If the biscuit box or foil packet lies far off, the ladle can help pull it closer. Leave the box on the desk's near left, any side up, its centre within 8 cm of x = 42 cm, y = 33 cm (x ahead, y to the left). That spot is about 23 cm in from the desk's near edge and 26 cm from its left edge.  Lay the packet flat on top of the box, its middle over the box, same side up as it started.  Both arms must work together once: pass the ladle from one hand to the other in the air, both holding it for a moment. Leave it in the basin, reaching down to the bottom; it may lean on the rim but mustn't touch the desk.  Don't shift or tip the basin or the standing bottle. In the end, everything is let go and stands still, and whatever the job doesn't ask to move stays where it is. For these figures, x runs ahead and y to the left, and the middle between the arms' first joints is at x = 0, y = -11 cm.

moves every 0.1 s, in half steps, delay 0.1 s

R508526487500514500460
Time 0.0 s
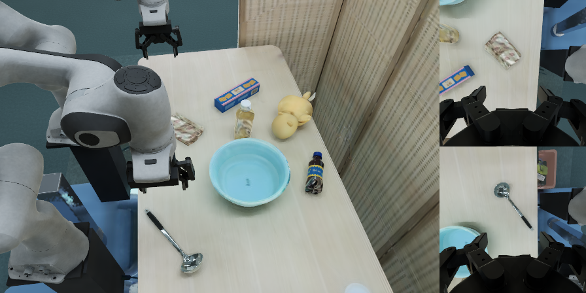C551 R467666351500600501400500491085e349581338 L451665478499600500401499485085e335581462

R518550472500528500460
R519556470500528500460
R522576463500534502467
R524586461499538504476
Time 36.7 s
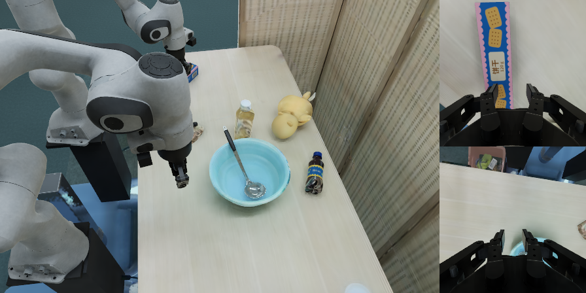C551 R475666359500600500469500595030e358577345 L457722521501600500583499444047e390576477

L496500422
L499500425504502503500
L504500424504502501500
L505502414504504501500
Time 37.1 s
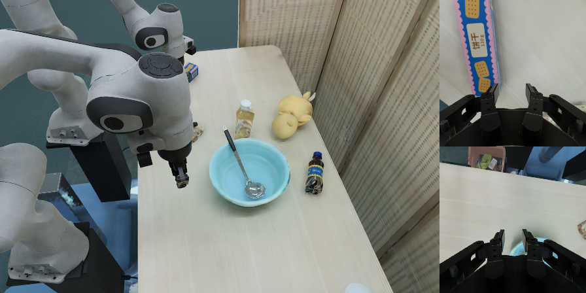C551 R475666359500600500469500595030e358577345 L457722506499600499581500441045e386575475

L505500430
L505502428504502499500
L506502424504502499500
L507502414504504499500
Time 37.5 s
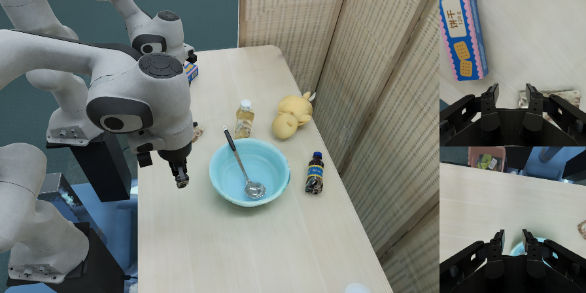C551 R475666359500600500469500595030e358577345 L458722494499600499579500439045e384575472

L505502430
L505502428
L506502424502502498500
L506502418502502498500
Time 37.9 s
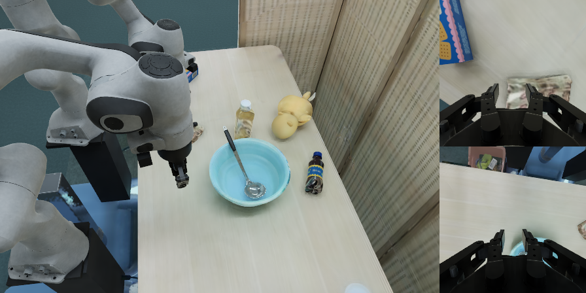C551 R475666359500600500469500595030e358577345 L459723482499600499577500436045e384574470

L507502430
L506502434502500498500
L506502444502500498500
L506502450
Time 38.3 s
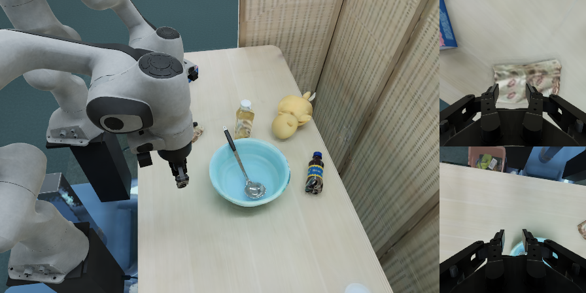C551 R475666359500600500469500595030e358577345 L459723472499600500575501434045e384574468

L505502454
L506502462500498498500
L505502468
L504504472
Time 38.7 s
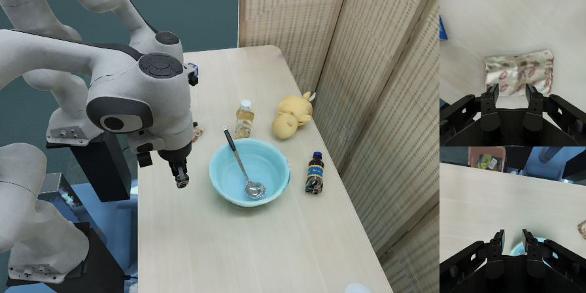C551 R475666359500600500469500595030e358577345 L459723466499600500574501433045e384574467

L504504472
L504504472
L505504470500496498500
L506504477
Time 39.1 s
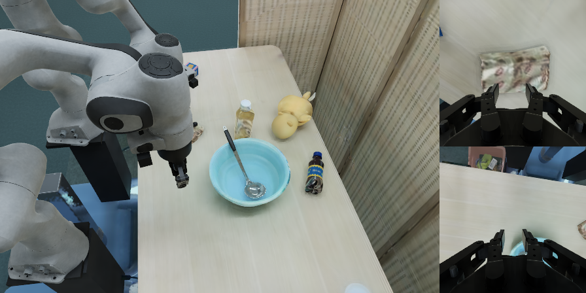C551 R475666359500600500469500595030e358577345 L460723463499600500573501432045e384574466

L505504483
L504506488
L503506490
L503506492
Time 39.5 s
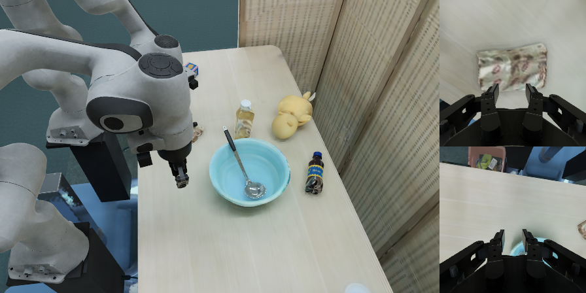C551 R475666359500600500469500595030e358577345 L460723461499600500573500432045e384574466

L503506492
L503506496
L502506500
L502504502
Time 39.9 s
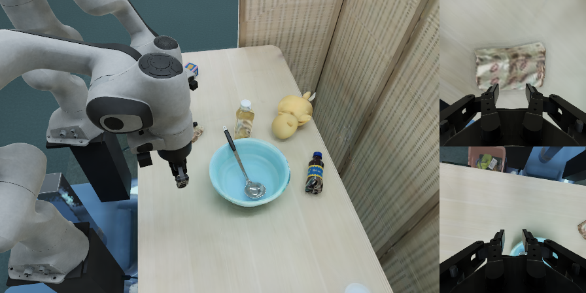C551 R475666359500600500469500595030e358577345 L460723460500600500574500433045e384574466

L501502504
hold
hold
hold
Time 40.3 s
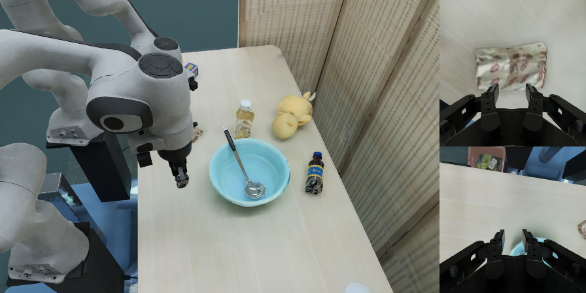C551 R475666359500600500469500595030e358577345 L460724460500600500575500434045e385575466

hold
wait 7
L513520518
L525540536
L527542538
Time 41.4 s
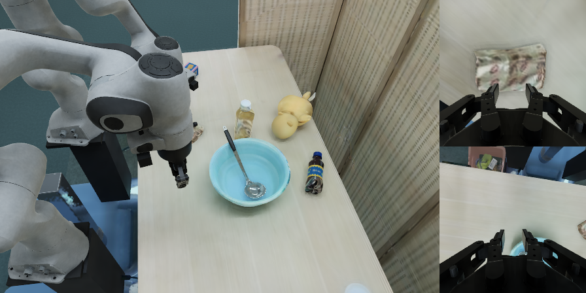C551 R475666359500600500469500595030e358577345 L461724461500600500575500434045e386575466

L521548532
L513546520
L509546509
L505544505
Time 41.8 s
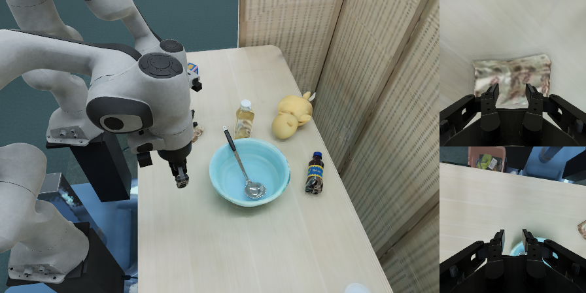C551 R475666359500600500469500595030e358577345 L463729465500600500575500434045e393577465

L506544503
L504544501
L504532499
L504522499
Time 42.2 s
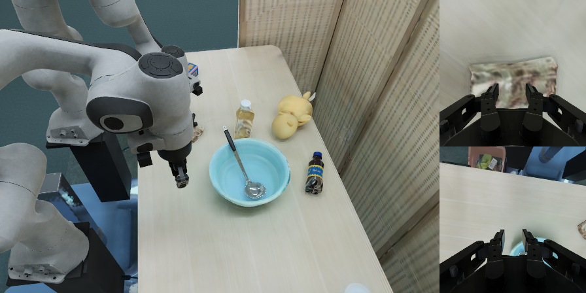C551 R475666359500600500469500595030e358577345 L463734466500600500575500434045e400579464

L516516525
L531514551500504500500
L528516553
L532516568
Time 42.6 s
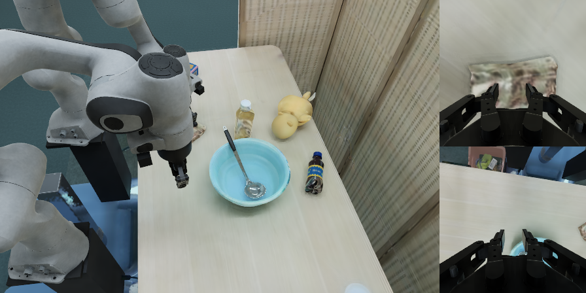C551 R475666359500600500469500595030e358577345 L466735469501600500574500433045e402580464

L533516574
L525516560
L528516567499502506500
L532516572499504506500
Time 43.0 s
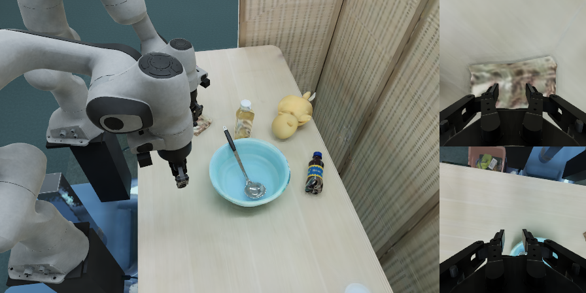C551 R475666359500600500469500595030e358577345 L471735477502600501574499433045e405581467

L524516556499504506500
L529516565497502506500
L530516569497502506500
L524514556497502506500
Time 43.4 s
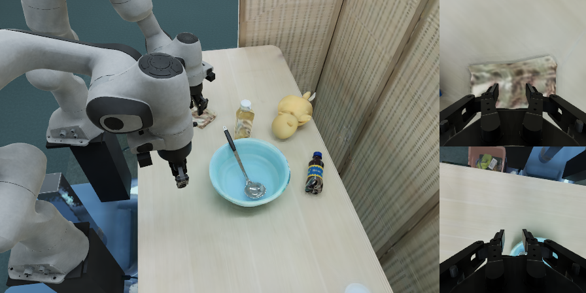C551 R475666359500600500469500595030e358577345 L476735487502600501573499432045e408583469

L529516565497504506500
L532516570497504506500
L526516557497502506500
L529516563497502506500
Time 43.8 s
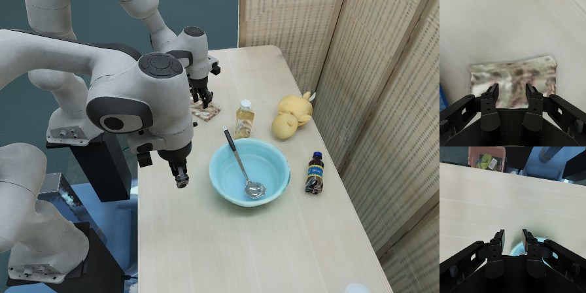C551 R475666359500600500469500595030e358577345 L481735498502600501573499431045e412585473

L532516568497502506500
L526514555497502506500
L531516563
L534516570497504504500
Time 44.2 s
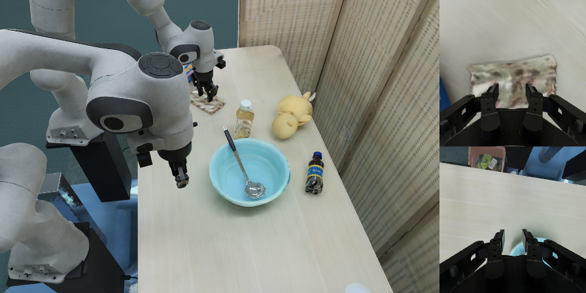C551 R475666359500600500469500595030e358577345 L486735507501600502572500431045e415587476

L526516555497504504500
L531516563497502504500
L534516568495502505500
L528516555495502505500
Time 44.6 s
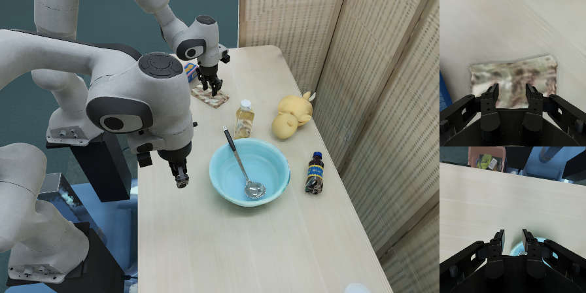C551 R475666359500600500469500595030e358577345 L490735515502600502572500430045e418590479

L533516564495502503500
L536516568495504503500
L528516555495502503500
L533516562495502503500
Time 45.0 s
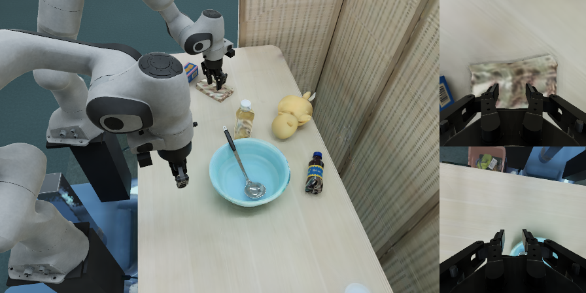C551 R475666359500600500469500595030e358577345 L495735526501600502571500429045e421594483

L536516568495502503500
L530516555495502503500
L529516565495502503500
L525516573495504503500
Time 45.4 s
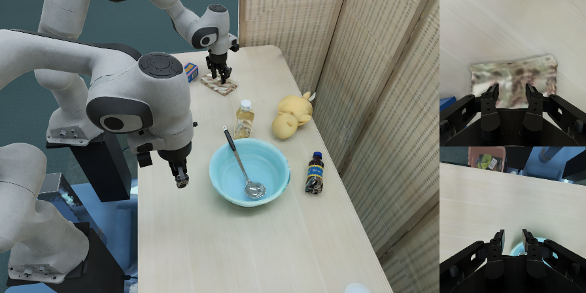C551 R475666359500600500469500595030e358577345 L500735534501600502570501429045e424597486

L520516558495502503500
L510516568495502503500
L503518575495502503500
L499516561495502503500
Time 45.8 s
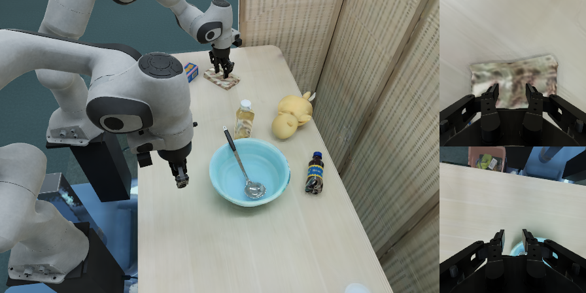C551 R475666359500600500469500595030e358577345 L503735545501600502570501428045e426601490

L487516569495502503500
L477516573494502501500
L477516557494502501500
L468516564494502501500
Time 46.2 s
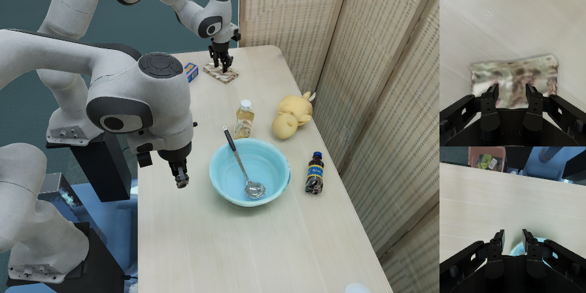C551 R475666359500600500469500595030e358577345 L501735556501600503569501428045e427604495

L463516567493502503500
L470516550493502503500
L467516558495502503500
L464516563496502501500
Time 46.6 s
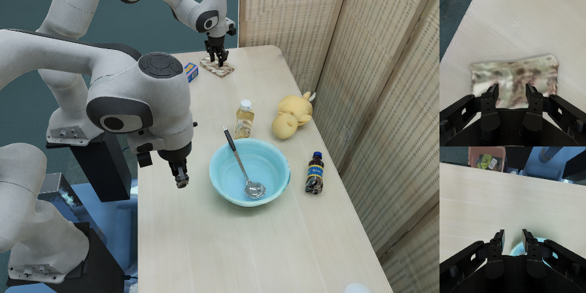C551 R475666359500600500469500595030e358577345 L497735565501600502569501427045e426605499

L470516550494502501500
L467516556494502501500
L468516554493502503500
L470516552493502503500
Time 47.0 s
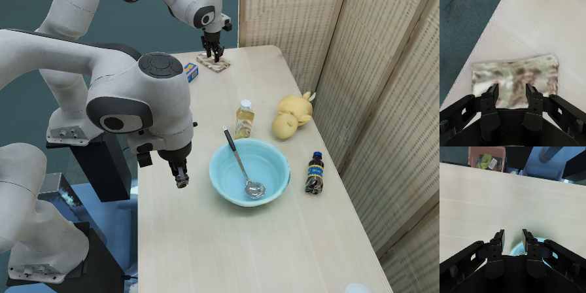C551 R475666359500600500469500595030e358577345 L492735575501600502568501427045e424606503

L478516537494502501500
L481516531
L484516526
L485514522
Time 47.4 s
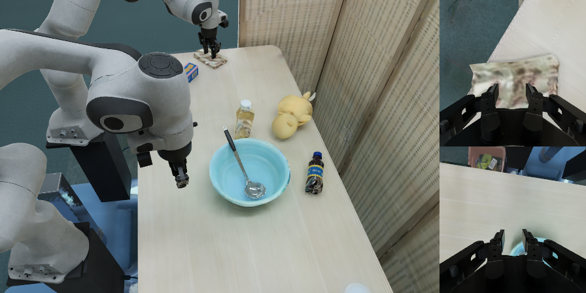C551 R475666359500600500469500595030e358577345 L489735581500600502567501426045e423608506

L485514520
L487514518
L487514518
L487514516
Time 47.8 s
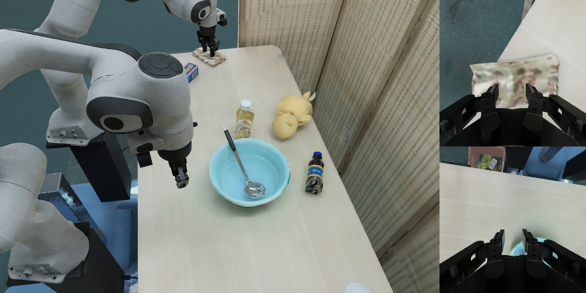C551 R475666359500600500469500595030e358577345 L487735585500600502567501426045e423609507

L487514516
L488514514
L491514509
L491514503
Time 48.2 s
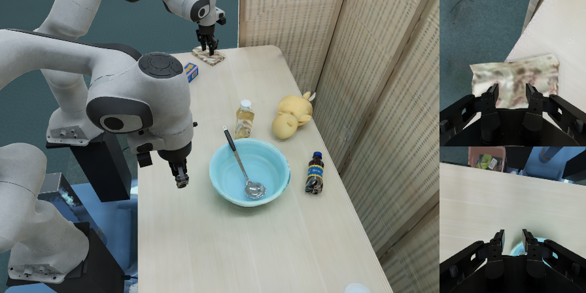C551 R475666359500600500469500595030e358577345 L486735587500600502567501426045e423609508

L494514499
L494514499
L494514499
L494512499
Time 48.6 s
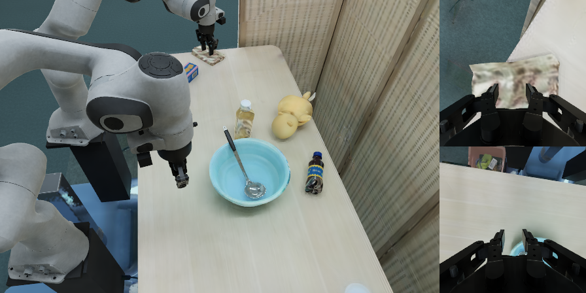C551 R475666359500600500469500595030e358577345 L486736588500600501567501426045e423610509

L496512497
L496512497
L496512497
L496512497
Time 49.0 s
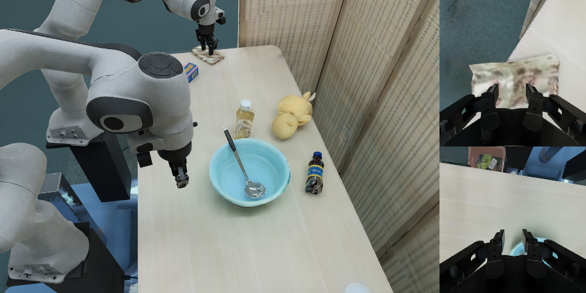C551 R475666359500600500469500595030e358577345 L486736588500600500567500426045e423610509

L496512497
L496512497
L496512497
L496512497
L496512497
L498482498495500495500
L500452500491498491500
L490440511483496479520
L483432520474494470520
L476438527469494463517
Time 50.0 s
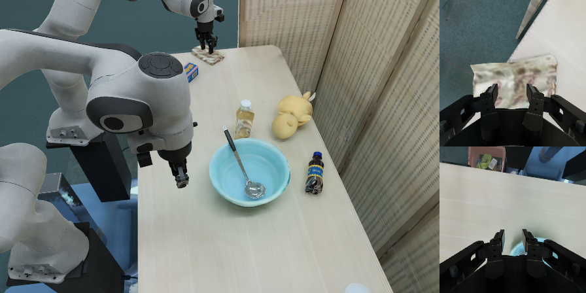C551 R475666359500600500469500595030e358577345 L485734589505600495568493427052e420610512

L471448532468492459508
L471458532468492459500
L475466531468492459500
L481470531470492459500
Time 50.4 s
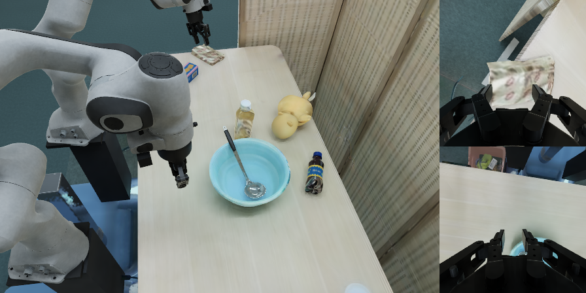C551 R475666359500600500469500595030e358577345 L479729595525594478567467434065e411609520

L487476534470492459500
L486480536470492459500
L486482538470494459500
L488486539470492459500
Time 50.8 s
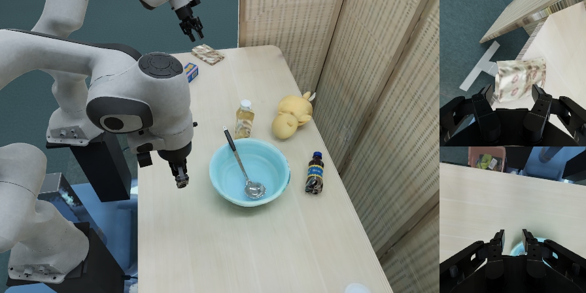C551 R475666359500600500469500595030e358577345 L474727599545582465561443445065e402613529

L488488539468492459500
L493496535468492459500
L497502532468492459500
L502510527468492459500
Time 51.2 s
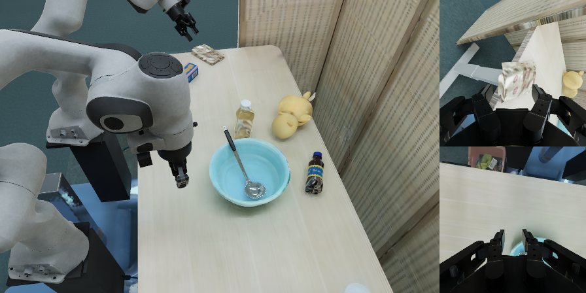C551 R475666359500600500469500595030e358577345 L470726604563564455549423459065e393623537

L507514521468492459500
L510518516470494461500
L512518514473494466500
L512516512478496470500
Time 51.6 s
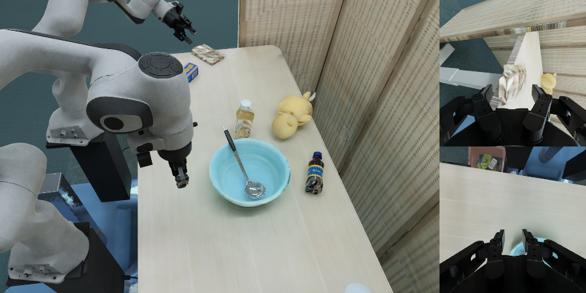C551 R475666359500600500469500595030e358577345 L468730606576541449533409475065e387637544

L515512510481496477500
L515506508483496479500
L513504506485498481500
L511504506484498483500
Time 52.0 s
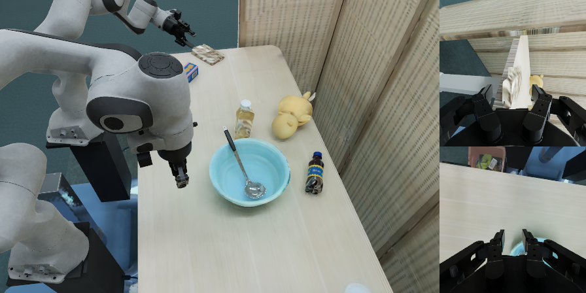C551 R475666359500600500469500595030e358577345 L469733607581527448522404484065e384649546

L509502505486498486500
L507498505489498492500
L507492505490500497500
L508488503494500501500
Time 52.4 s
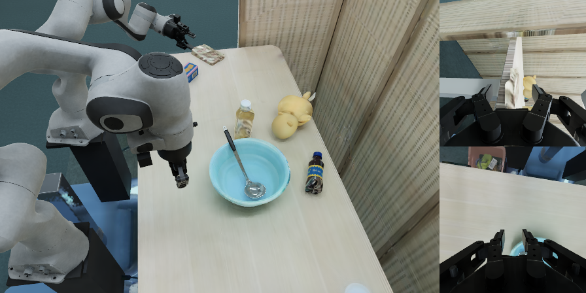C551 R475666359500600500469500595030e358577345 L469736607584516448513401489065e383658547

L510484503493500503500
L510484502493500503500
L508486501495502503500
L502492498
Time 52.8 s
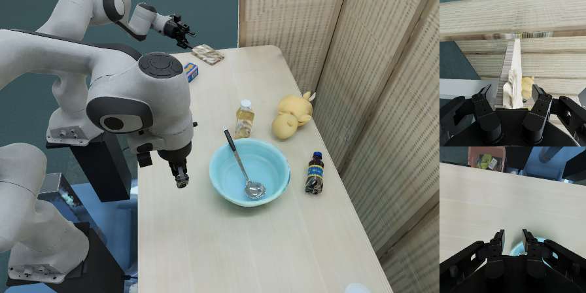C551 R475666359500600500469500595030e358577345 L470735608584515448512401491065e383660546

hold
L497506495
L497506493
L497506493
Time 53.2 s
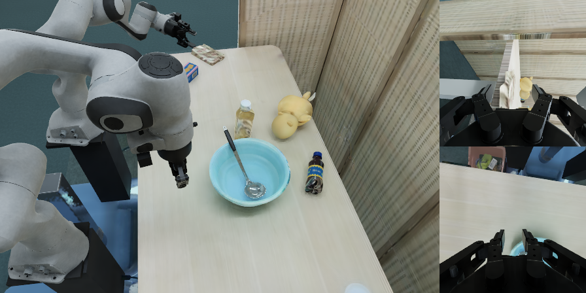C551 R475666359500600500469500595030e358577345 L470733608584515448512401492065e383660546

L499506496
L499504496
hold
hold
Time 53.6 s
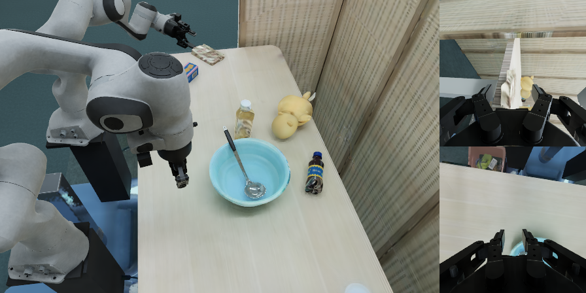C551 R475666359500600500469500595030e358577345 L470734608584515448513401492065e383660546

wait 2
L516500488
L530498476
L543498468
L550496463
L547494471
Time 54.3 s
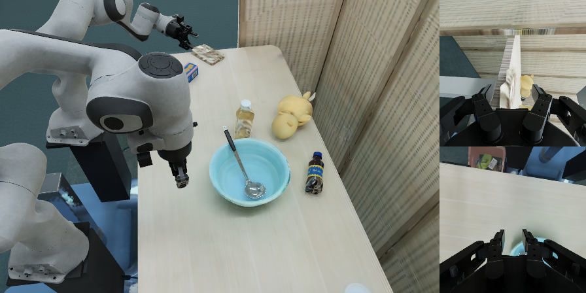C551 R475666359500600500469500595030e358577345 L473735605583515446513401493065e384659546

L540494476504494501500
L524492489504494501500
L512492498504492499500
L503490505502492498500
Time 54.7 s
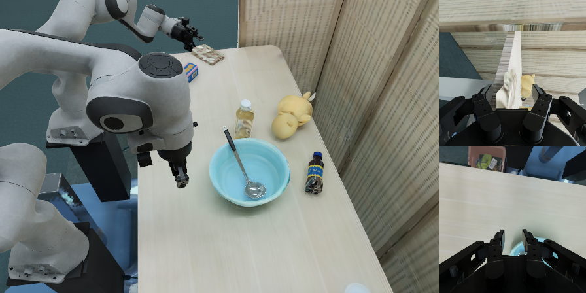C551 R475666359500600500469500595030e358577345 L479735600582516444514401493065e387657546

L501490506502492498500
L501492506502492498460
L501492508502492498460
L499492504502494498460
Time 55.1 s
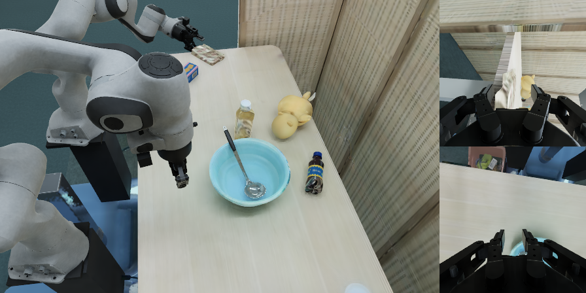C551 R475666359500600500469500595030e358577345 L480735600582516446514401493057e387655546

L498494500502496498460
L498498498500498500460
L498502498500500500466
L500502498500500500476
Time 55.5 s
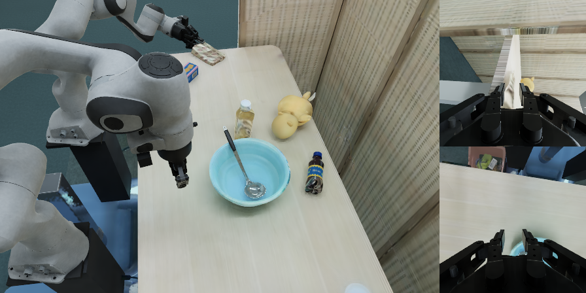C551 R475666359500600500469500595030e358577345 L480734601584516448514401492020e386653546

L502504500500500500485
L502504500500500500491
L500504502500500500491
L500504502500500500491
